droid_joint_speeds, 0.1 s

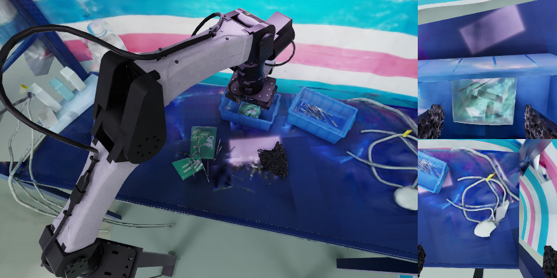R joints -14 78 98 -85 -7 -12, 276 -353 310, 45 2 -90, -1 -100 -2, 94. L joints -35 145 130 -67 -2 -22, 435 22 36, 13 -4 -99, -21 -98 1, 66. Camera 56 4 566, 43 18 -89, 21 -97 -10

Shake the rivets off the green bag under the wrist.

[0.00, 0.00, 0.00, 0.00, 0.00, 0.00, 0.00, 0.00, 0.18, 0.70, -0.61, 0.05, 0.02, 0.29]
